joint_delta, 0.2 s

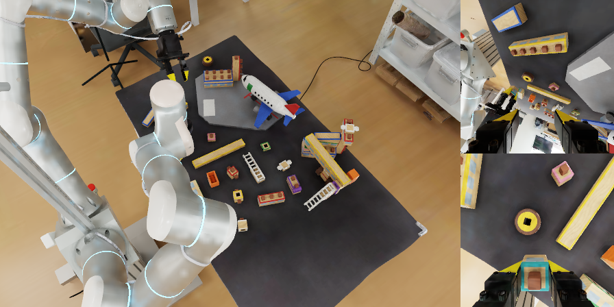R joints 42 -51 2 120 -39 41 54, 397 59 79, -2 5 -100, 47 -88 -5, 31. L joints -14 -28 37 96 -21 13 -77, 556 287 187, -21 -79 -58, 94 0 -34, 45. Camera 181 -611 1260, 28 41 -87, 83 -56 0

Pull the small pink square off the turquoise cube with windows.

R511475477522467526513469 L500500500500500500500501
